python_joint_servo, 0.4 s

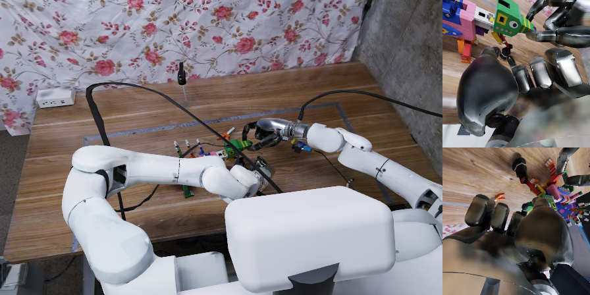R joints -36 -59 -39 -103 3 4 16, 545 -76 142, -12 76 -64, -99 -16 0, 21, tips 2 -156 237, 3 -187 239, 9 -149 145, 31 -152 139, 49 -153 126. L joints -19 30 106 -122 86 -27 -51, 471 -41 111, 85 33 -41, 17 -91 -38, 20, tips -31 156 224, -30 186 222, -17 158 128, 3 162 122, 21 171 111. Camera -174 120 1060, 61 -9 -78, -15 -99 0
right.servo_j([-0.624, -1.030, -0.675, -1.797, 0.053, 0.070, 0.283])
right.gripper.move(0.021)
right.move_thumb(0.002, -0.156, 0.237)
right.move_index(0.003, -0.187, 0.239)
right.move_middle(0.009, -0.149, 0.145)
right.move_ring(0.031, -0.152, 0.139)
right.move_little(0.049, -0.153, 0.126)
left.servo_j([-0.340, 0.532, 1.857, -2.131, 1.496, -0.468, -0.889])
left.gripper.move(0.020)
left.move_thumb(-0.031, 0.156, 0.224)
left.move_index(-0.030, 0.186, 0.222)
left.move_middle(-0.017, 0.158, 0.128)
left.move_ring(0.003, 0.162, 0.122)
left.move_little(0.021, 0.171, 0.111)

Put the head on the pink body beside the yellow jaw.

right.servo_j([-0.619, -1.014, -0.684, -1.814, 0.042, 0.043, 0.283])
right.gripper.move(0.000)
left.gripper.move(0.022)
